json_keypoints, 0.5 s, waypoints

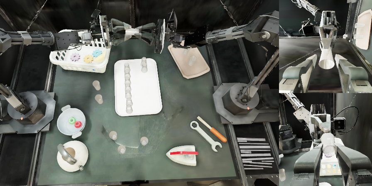R 241 -21 255, 15 98 16, 99 -15 0, 25. L 242 14 256, 16 -99 -1, 1 1 -100, 52. Camera -295 -3 842, 41 -2 -91, -5 -100 0
{"right": {"points": [223.5, -138.0, 235.7, 218.6, -17.5, 255.0, 263.3, -24.2, 255.2]}, "left": {"points": [222.8, 132.4, 256.7, 242.7, 14.2, 220.3, 241.9, 13.7, 291.8]}}

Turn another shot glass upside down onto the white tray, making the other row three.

{"right": {"points": [214.7, -196.4, 270.3, 218.0, -75.3, 259.8, 256.1, -83.5, 252.8]}, "left": {"points": [227.6, 163.5, 279.4, 243.7, 54.1, 220.3, 230.3, 38.6, 289.4]}}
